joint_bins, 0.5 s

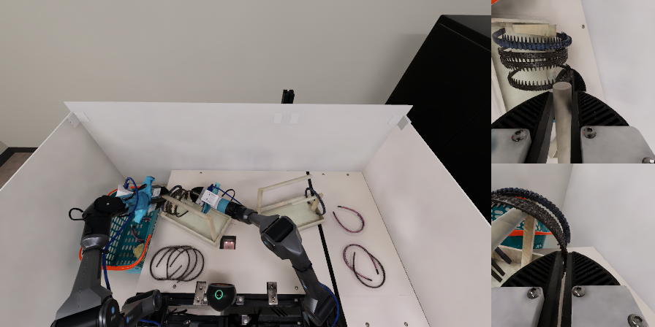R joints 40 132 -83 -33 -41 6, 424 198 120, 46 88 -14, 86 -41 30, 4. L joints 17 71 -63 -35 57 -34, 334 274 242, 63 -31 -72, 64 -31 70, 17. Camera -61 -38 923, 64 0 -77, 1 -100 1

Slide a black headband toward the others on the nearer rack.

129 138 117 124 129 168 0 128 128 128 128 128 128 0
